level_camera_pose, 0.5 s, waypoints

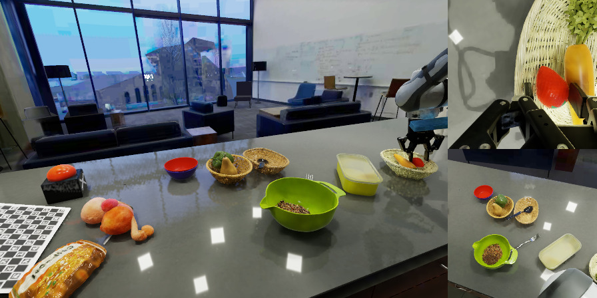R 761 361 793, 16 99 -6, -94 17 31, 45. Camera 416, -1 35 94, 100 4 0
R690590448516599494406517531045

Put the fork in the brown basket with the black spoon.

R688579448516599494406517531043
